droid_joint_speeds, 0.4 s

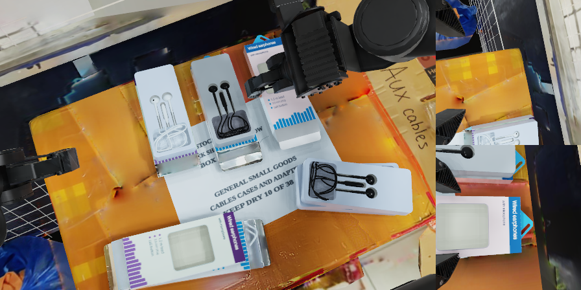R joints 70 -137 -54 -107 -153 15 -53, 490 -158 31, 32 0 -95, -1 -100 0, 80. L joints -125 77 -114 -132 157 38 70, 394 247 181, 43 -3 -90, -7 -100 0, 96. Camera 164 54 698, 34 -10 -94, -28 -96 0

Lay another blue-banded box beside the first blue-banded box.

[0.07, -0.02, 0.03, 0.00, 0.09, -0.08, 0.05, 0.14, 0.05, -0.02, 0.00, -0.08, -0.21, 0.31, -0.31, 0.06]
